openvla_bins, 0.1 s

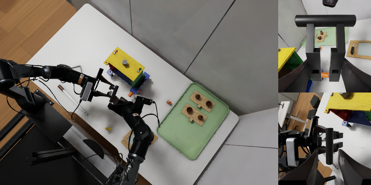R -89 29 905, -49 -54 68, 71 21 68, 34. L -140 -11 1001, 91 35 22, -38 92 7, 50. Camera 1191, 0 -22 -98

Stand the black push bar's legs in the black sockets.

128 128 128 128 128 128 88 128 128 128 128 128 128 22
